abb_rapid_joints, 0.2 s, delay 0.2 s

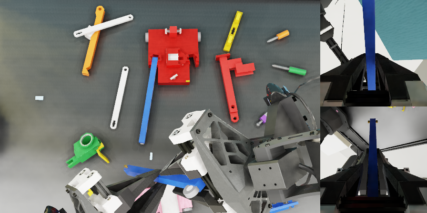R joints 25 -9 10 -15 50 156, -108 -23 294, -3 67 -74, -67 -56 -49, 27. L joints -38 15 9 78 81 100, -108 3 264, 73 -64 -25, 67 56 49, 12. Camera -149 -10 780, 27 2 -96, 3 -100 -1
T_ROB_R: MoveAbsJ [24.6,-8.9,9.8,-14.9,50.2,156.0], vmax, fine, tool0;
T_ROB_R: g_MoveTo 27.2;
T_ROB_L: MoveAbsJ [-38.4,14.5,8.9,77.7,80.7,99.6], vmax, fine, tool0;
T_ROB_L: g_MoveTo 11.5;

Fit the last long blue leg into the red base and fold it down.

T_ROB_R: MoveAbsJ [24.5,-8.9,9.9,-14.9,50.2,156.0], vmax, fine, tool0;
T_ROB_R: g_MoveTo 0.0;
T_ROB_L: g_MoveTo 0.0;
